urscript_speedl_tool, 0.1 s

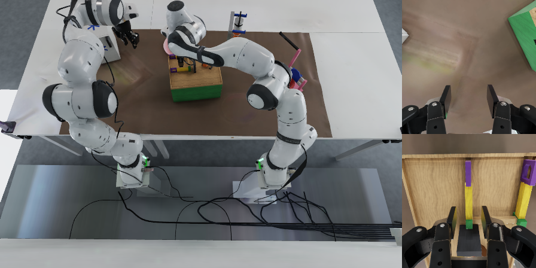R -101 967 783, -2 100 0, -11 0 99, 36. L -359 894 835, 0 100 0, 90 0 -43, 50. Camera 1193, 1 93 36, 100 -1 0

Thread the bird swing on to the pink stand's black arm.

speedl(in_tool([0.000, 0.000, 0.000, 0.00, 0.00, 0.00]), a=5) # right
rq_move(151) # right
speedl(in_tool([0.000, 0.000, 0.000, -0.01, -0.02, 0.00]), a=5) # left
rq_move(111) # left
